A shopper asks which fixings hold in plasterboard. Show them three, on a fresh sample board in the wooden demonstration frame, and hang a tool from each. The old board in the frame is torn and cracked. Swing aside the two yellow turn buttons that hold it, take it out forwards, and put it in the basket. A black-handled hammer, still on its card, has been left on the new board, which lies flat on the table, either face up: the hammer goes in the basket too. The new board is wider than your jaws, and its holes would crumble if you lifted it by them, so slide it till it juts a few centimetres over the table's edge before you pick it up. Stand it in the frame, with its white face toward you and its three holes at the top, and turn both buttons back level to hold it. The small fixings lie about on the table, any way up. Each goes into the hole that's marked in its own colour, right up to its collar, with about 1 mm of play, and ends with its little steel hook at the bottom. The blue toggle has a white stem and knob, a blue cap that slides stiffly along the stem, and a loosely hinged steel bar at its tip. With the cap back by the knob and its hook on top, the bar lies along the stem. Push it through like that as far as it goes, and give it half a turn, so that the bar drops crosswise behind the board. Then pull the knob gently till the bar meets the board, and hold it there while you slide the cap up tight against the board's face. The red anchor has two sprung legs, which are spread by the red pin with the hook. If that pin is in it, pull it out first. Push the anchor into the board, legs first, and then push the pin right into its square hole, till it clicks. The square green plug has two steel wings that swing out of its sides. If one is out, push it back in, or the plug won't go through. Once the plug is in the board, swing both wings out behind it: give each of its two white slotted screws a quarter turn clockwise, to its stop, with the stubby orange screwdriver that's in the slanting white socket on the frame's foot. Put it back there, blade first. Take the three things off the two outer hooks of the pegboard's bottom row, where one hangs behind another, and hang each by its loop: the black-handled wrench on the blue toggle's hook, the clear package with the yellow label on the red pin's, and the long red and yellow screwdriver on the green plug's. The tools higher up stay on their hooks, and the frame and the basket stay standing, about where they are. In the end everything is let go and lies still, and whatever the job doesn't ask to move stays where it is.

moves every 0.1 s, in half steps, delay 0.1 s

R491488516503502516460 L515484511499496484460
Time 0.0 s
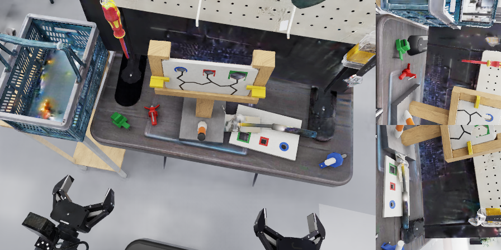C572 R555682265504523597599514492107e547631135 L443689283533517593594485470107e430633161

R484476532506504531460 L531470522496492468460
R480464541510506537460e514514520 L542460528496492462460e489500504
R480464541510506537460e525514522 L540458529496494462460e477500507
R475466540509504535464 L544462524497496464465
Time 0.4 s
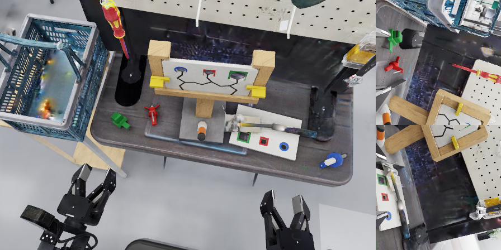C572 R552677270504520598592536489059e547633138 L448683287530513595590463476059e431633161

R477468539510504537477 L542462526497494464478
R477466539510506537491e511516526 L540460529496492462492e492506512
R480466541510506537500e522516528 L539458529496492462500e481506516
R475468540511502534500 L544460526497496464500
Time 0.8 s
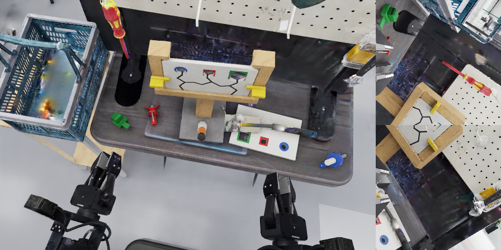C572 R548671278504514599578561488031e548636143 L456676292527508596577438483030e431634163

R477468539509504535500 L544460526497494464500
R479468539508506537500e502514532 L540458529496492462500e504510520
R479466539510506537500e513514534 L540458529496492462500e495512524
R475468540509504535500 L542458528497494464500
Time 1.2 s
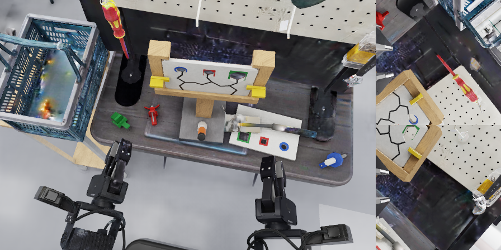C572 R544665286505509599558581490030e547638148 L463668297523504597557419490030e432636166

R475470540510504537500 L542458528496494462500
R477468539510506537500e506514540 L540458529498492462500e515514525
R477468539510506537500e513514542 L540458529498492462500e508514531
R475468540509504535500 L546460527497494464500
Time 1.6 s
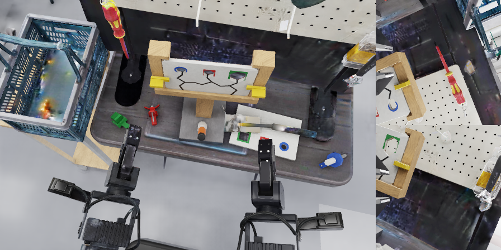C572 R541659294508504600532594493030e547641156 L471661303518502598533406496030e435639170

R475468540509504535500 L540458529496492462500
R477466539510504537500e510510547 L539456529496492460500e517514535
R475466540510504537500e512510551 L540456529496494462500e509514543
R484478524506502519500 L530470516500498480500
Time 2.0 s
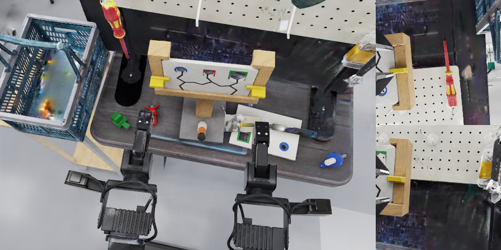C572 R537653301511501599505600498030e548643164 L478654308512502599505400501030e440641175

R489490508 L514486507
hold
hold
hold
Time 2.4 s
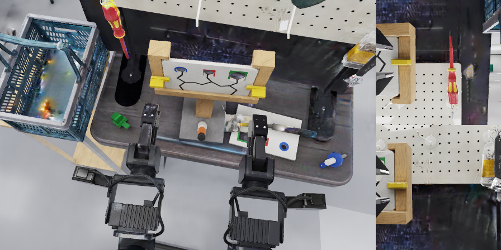C572 R535651303512500599500600500030e549643168 L481651310512500599500400501030e440642179

hold
R501498526 L505498525
R503498546 L507498545
R508494549e524504556 L506492550e488514562
R508496541e531502551 L504494542502498502500e477510560
R502496532 L509492533
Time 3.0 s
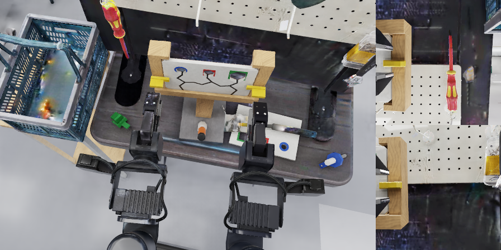C572 R536651311512500599499600500030e550644175 L482651317510501599499400501030e440644186

R500498520 L508496521
R501500516 L504498518e477502535
R501500516e533498532 L502500518e469502539
R504500518e540496537 L506494517
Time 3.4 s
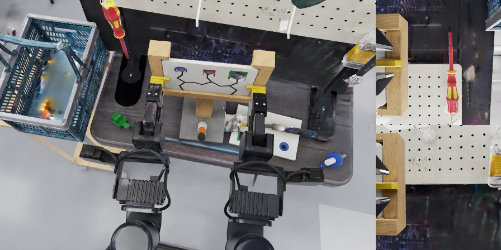C572 R536651315512500599499600500030e552644180 L483651322510501600500400501030e438645194

R499496516 L503496516
R497496515 L501500514e478498533
R503500514 L501500514e471498539
R500498510e530494527 L506494511
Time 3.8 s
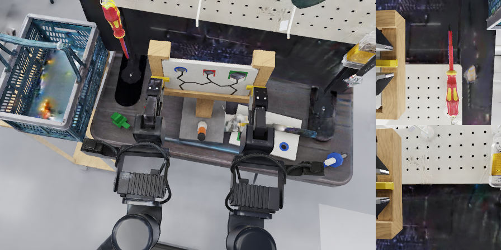C572 R536651319512500599500600500030e557643186 L483651325510501600500400501030e435645199

R501498506502500498476e529494523 L503494505502502502477
R496494503503498495476 L500500502500500500477
R498500500500500500486 L500502500500500500487
L500498500e493498506
